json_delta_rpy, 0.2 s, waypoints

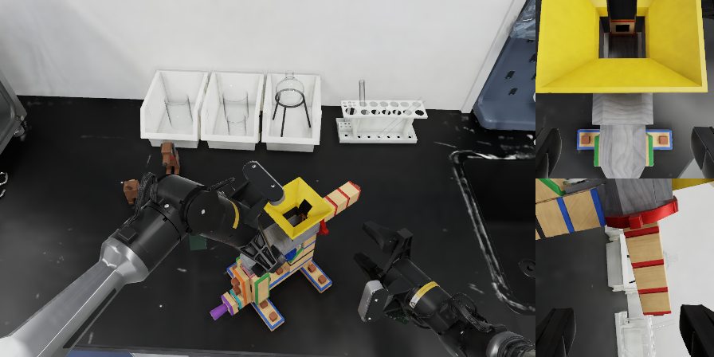R 374 -137 149, 82 55 -19, 24 -2 97, 61. L 337 53 217, 34 -39 -86, -77 -64 -1, 81. Camera -1 24 766, 65 3 -76, 5 -100 0

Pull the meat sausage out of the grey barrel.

{"right": {"position": {"x": 1.3, "y": 8.3, "z": 4.6}, "rotation": {"roll": -1.0, "pitch": -3.4, "yaw": 3.6}}, "left": {"position": {"x": -1.6, "y": 1.0, "z": -5.8}, "rotation": {"roll": 0.5, "pitch": 1.5, "yaw": 0.0}}}
